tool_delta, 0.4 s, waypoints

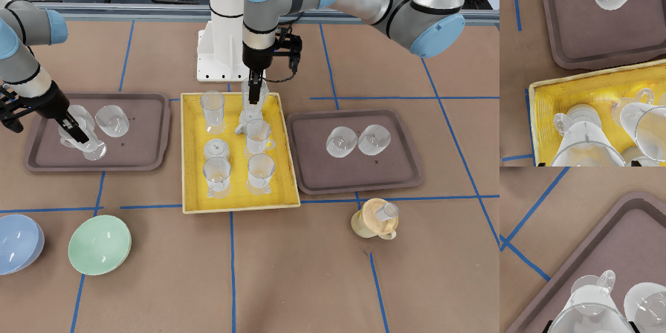R -448 684 414, 0 100 0, -68 -1 74, 74. L 44 617 524, 0 100 0, -7 0 -100, 88. Camera 809, 5 91 42, 100 -5 0

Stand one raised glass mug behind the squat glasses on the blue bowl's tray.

R500500509501500500513 L499498512500500500496
